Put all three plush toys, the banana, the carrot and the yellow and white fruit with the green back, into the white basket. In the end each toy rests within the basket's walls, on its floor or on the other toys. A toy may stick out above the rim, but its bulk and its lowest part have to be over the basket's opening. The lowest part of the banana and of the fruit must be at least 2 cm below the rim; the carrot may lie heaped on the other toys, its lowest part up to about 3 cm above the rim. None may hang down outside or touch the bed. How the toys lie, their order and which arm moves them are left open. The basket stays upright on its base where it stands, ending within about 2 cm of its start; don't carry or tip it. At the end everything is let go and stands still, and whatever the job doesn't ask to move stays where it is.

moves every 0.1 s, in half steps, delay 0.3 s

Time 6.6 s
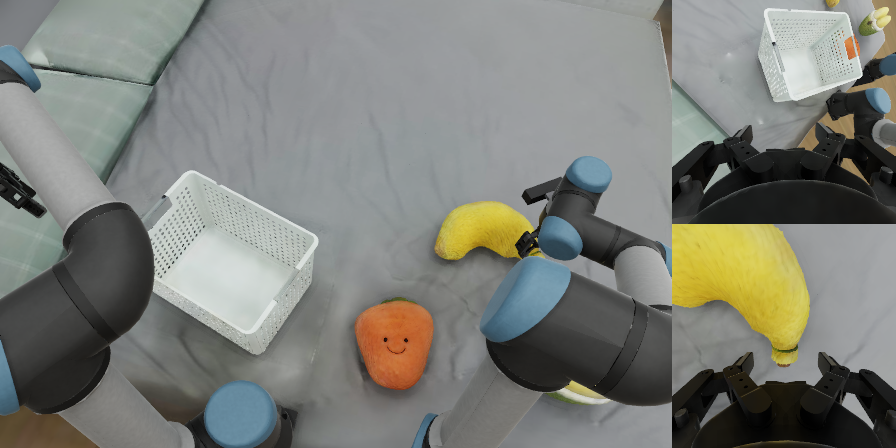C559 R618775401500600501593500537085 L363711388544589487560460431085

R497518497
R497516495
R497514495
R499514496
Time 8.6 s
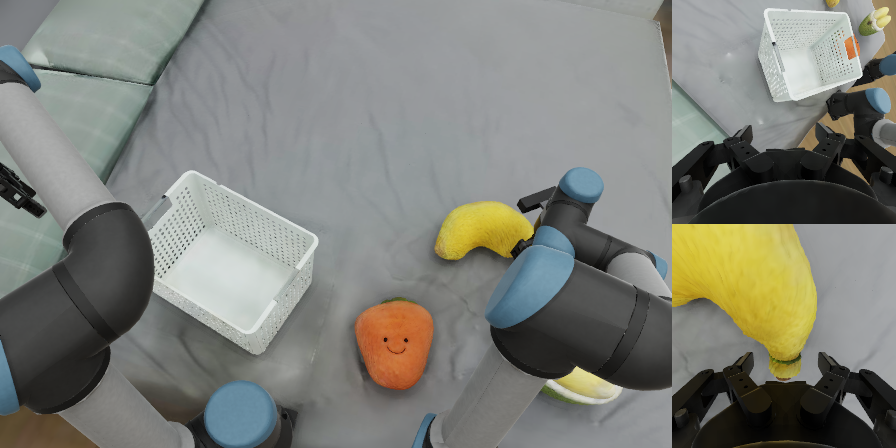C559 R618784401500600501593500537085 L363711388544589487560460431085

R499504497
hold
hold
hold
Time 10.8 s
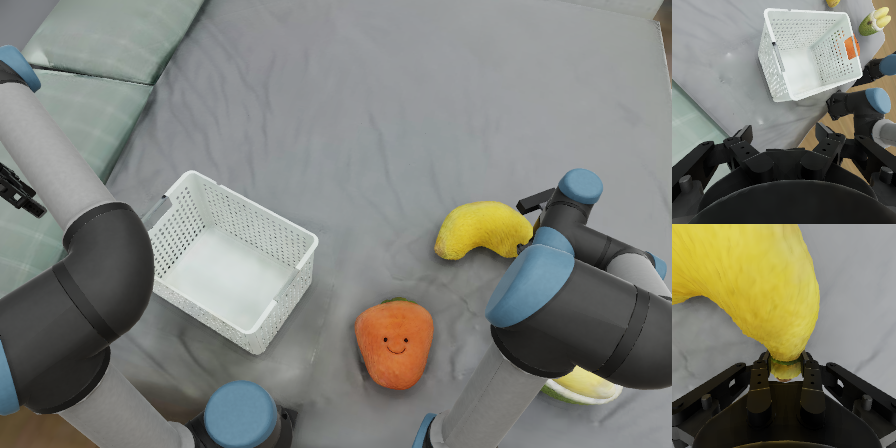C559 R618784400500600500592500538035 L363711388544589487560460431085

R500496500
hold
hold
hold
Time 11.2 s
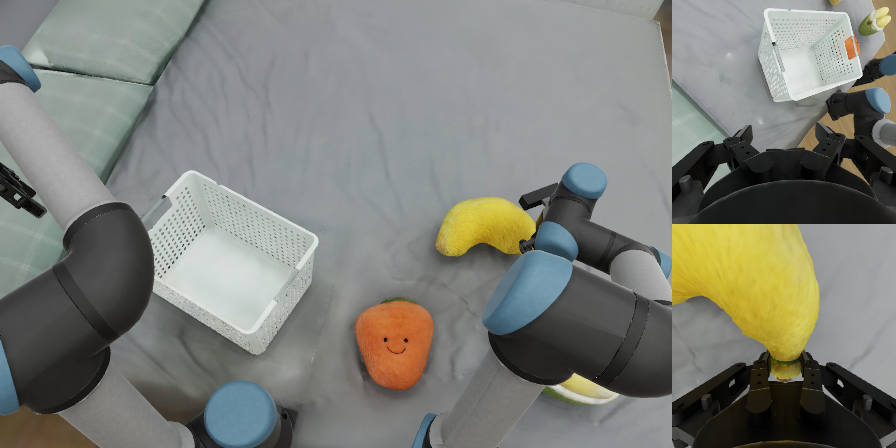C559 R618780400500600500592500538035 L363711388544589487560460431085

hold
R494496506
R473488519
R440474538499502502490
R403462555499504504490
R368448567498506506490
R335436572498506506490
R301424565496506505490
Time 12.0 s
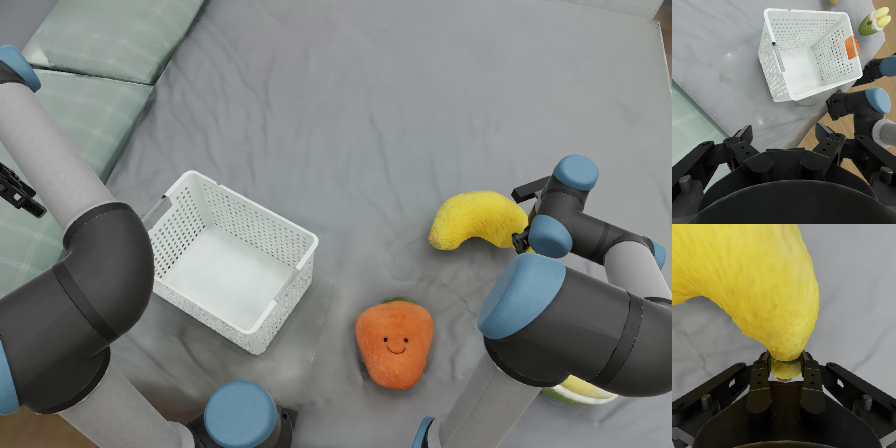C559 R611776405499600500593501537035 L363711388544589487560460431085

R273414554494506505490
R248404534492508506490
R228396511492508506490
R219392480492508504490
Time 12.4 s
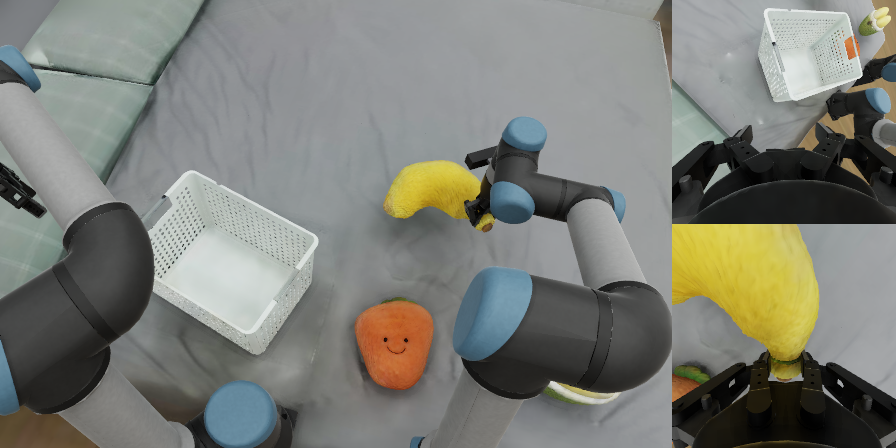C559 R580764417496600499594504534035 L363711388544589487560460431085

R218390449491508501490
R225390420489508501490
R238392392489508501490
R261396374490506499490
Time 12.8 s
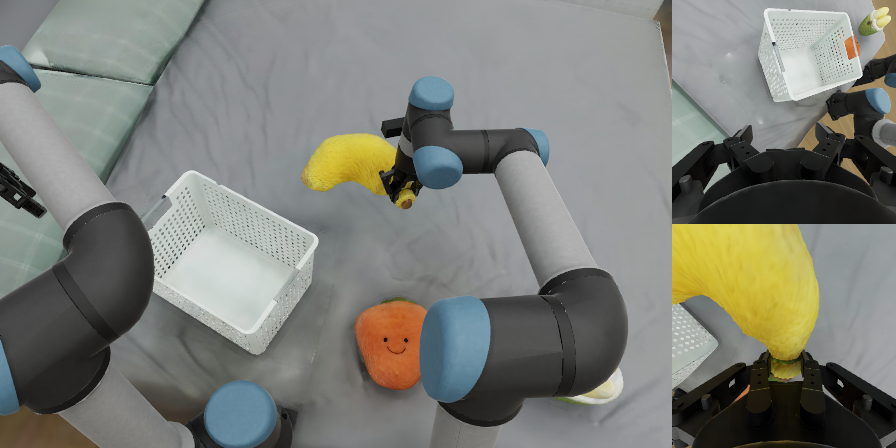C559 R532744417493600495595508529035 L363711388544589487560460431085

R288402360490506497490
R322412360490506497490
R354426366492506498490
R386440382492506498490
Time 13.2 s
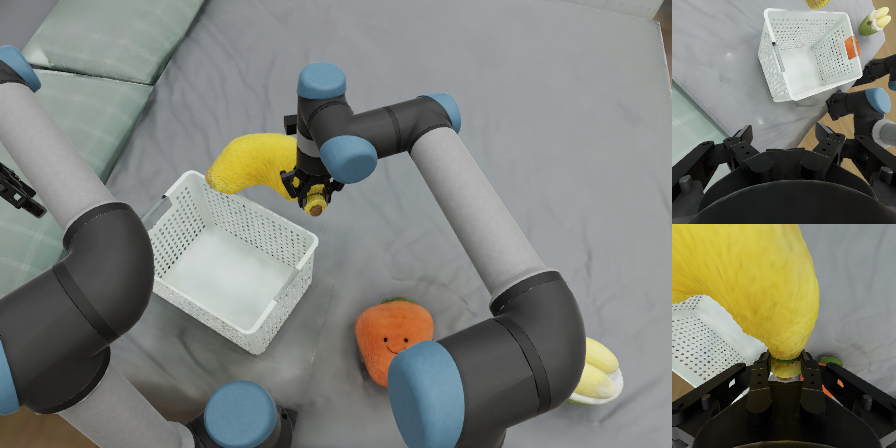C559 R485723398493599489597510524035 L363711388544589487560460431085

R418458409495504496490
R451476443
R478494476
R494504494
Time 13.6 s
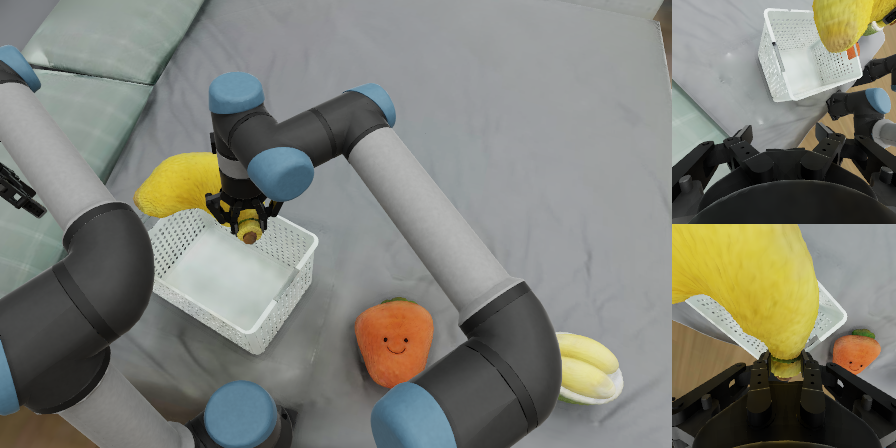C559 R460709374494599485598509520035 L363711388544589487560460431085

R497504501
R497504501
hold
R500504500
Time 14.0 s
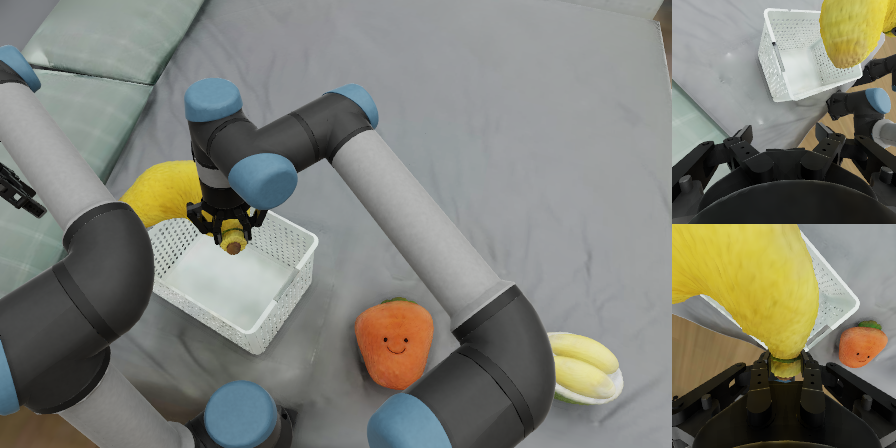C559 R456707369495599484598508520035 L363711388544589487560460431085

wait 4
R497512503
R493542510
R486584517503500499490
R485624520
R486654519505500497490
R492674512507500498490
R497682501507500498490
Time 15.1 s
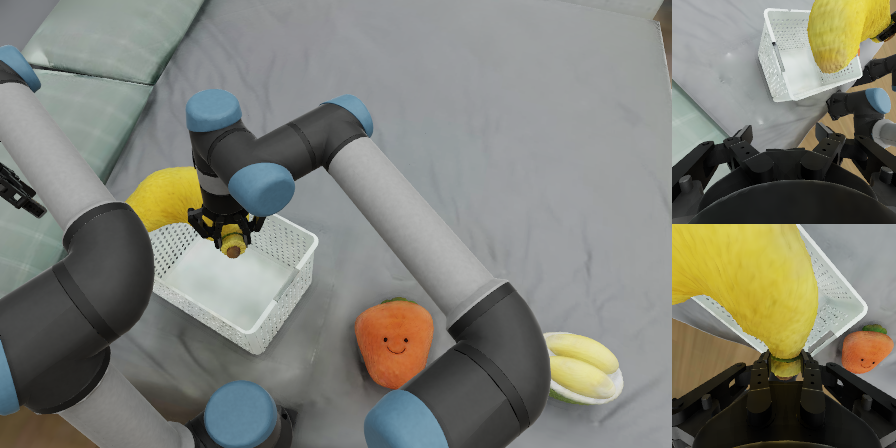C559 R454716371495599485598508520035 L363711388544589487560460431085

R507678492507500498490
R512664483
R517640478505500497490
R515608478
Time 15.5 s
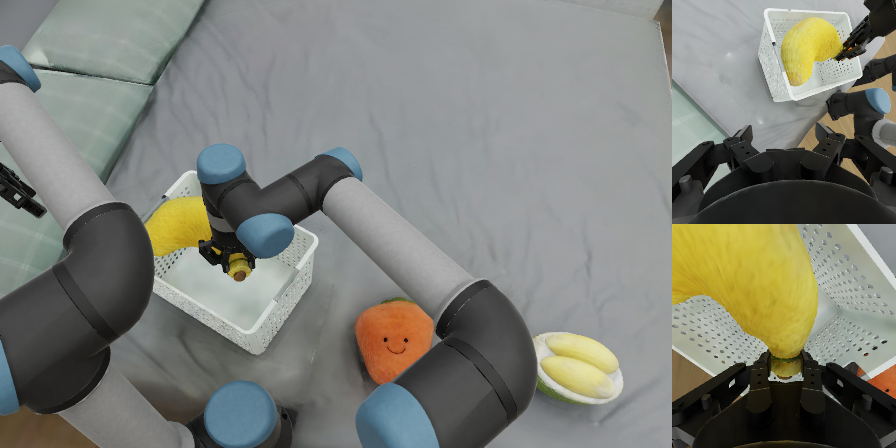C559 R453747373496599489598506520035 L363711388544589487560460431085

R512566483
R505530491
R503508497
hold
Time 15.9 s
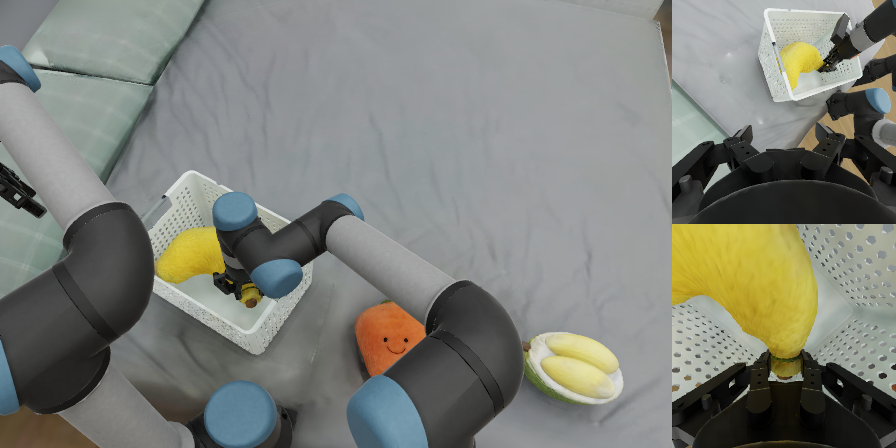C559 R455771370497600491598505520035 L363711388544589487560460431085

hold
hold
hold
R500504500
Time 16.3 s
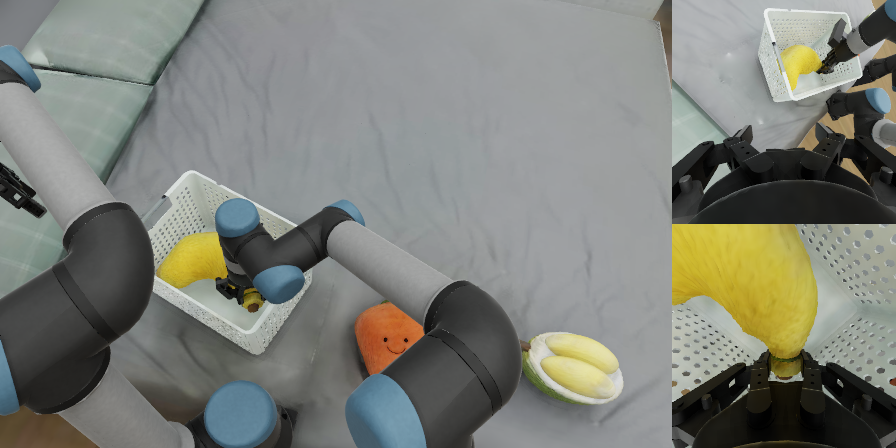C559 R456773369497600491598505520035 L363711388544589487560460431085

R500506500
R500510500
R500510500
R500510500
R500508500
R500508500
R500506500
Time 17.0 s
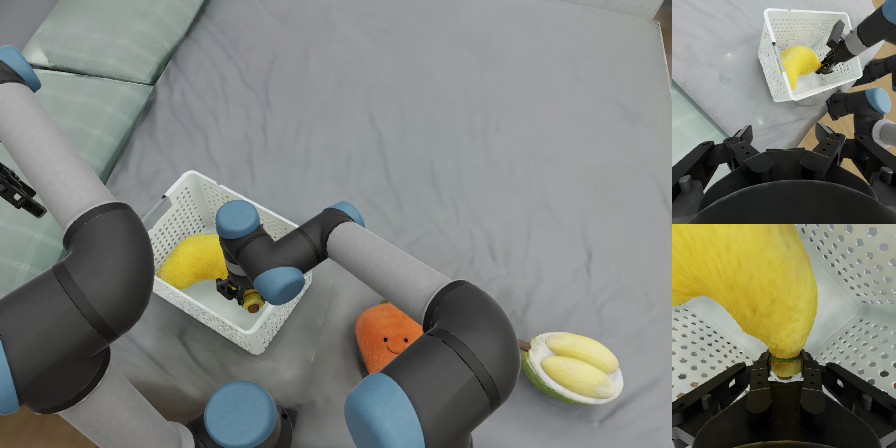C559 R456774369497600491598505520035 L363711388544589487560460431085

R501508498
R501508498
R501508498
R500506500
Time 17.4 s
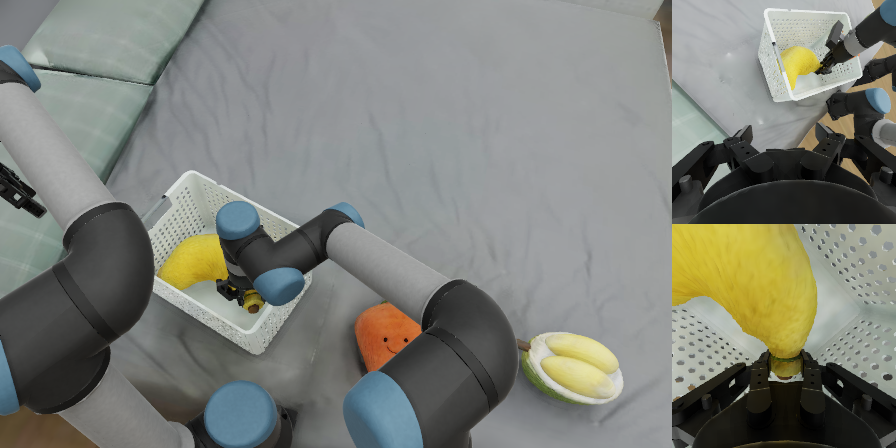C559 R456775369497600491598505520035 L363711388544589487560460431085

R500508500
R500508500
R500508500
R501506498
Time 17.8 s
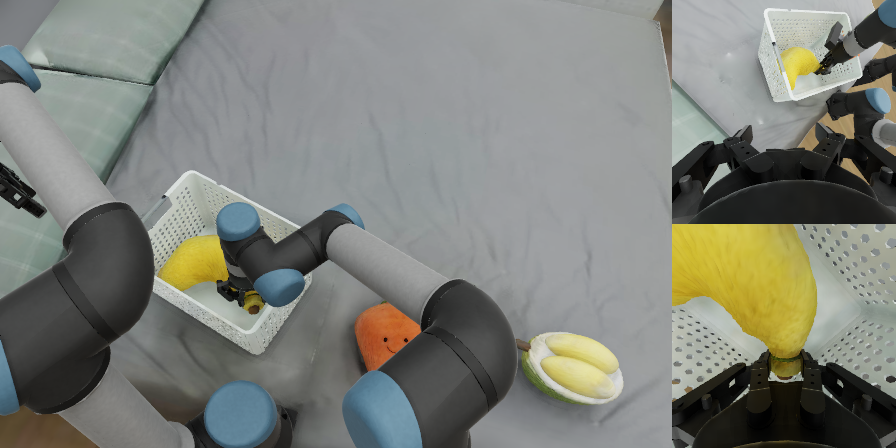C559 R456776369497600491598505520035 L363711388544589487560460431085

R501504498
hold
hold
hold
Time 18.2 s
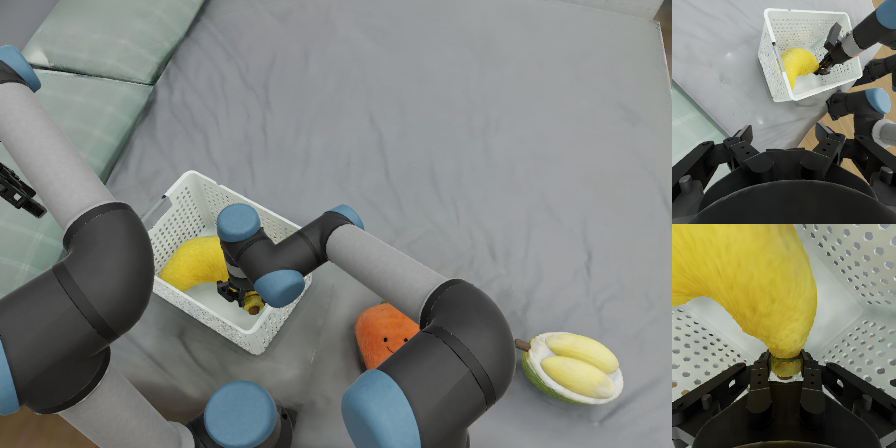C559 R456777369497600491598505520035 L363711388544589487560460431085

R500502500503500499527
R500502500503500499527
R500502500500500500527
R500500500500500500518
R500500500500500500505
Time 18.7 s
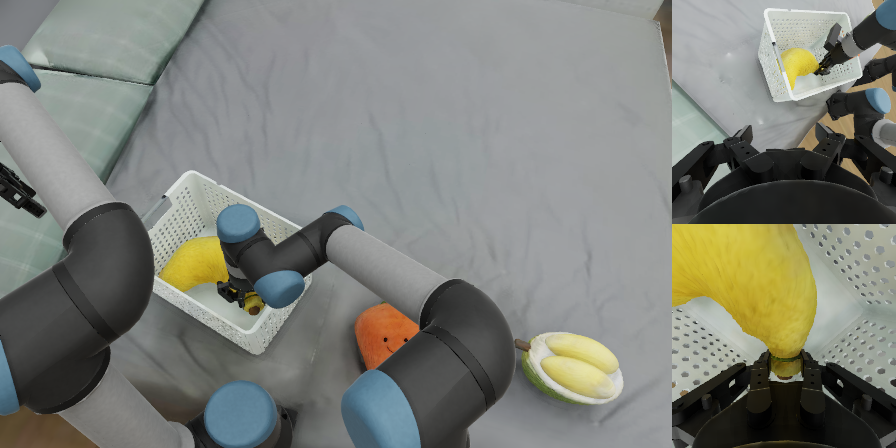C559 R456777369497600492598504520039 L363711388544589487560460431085

hold
hold
hold
hold
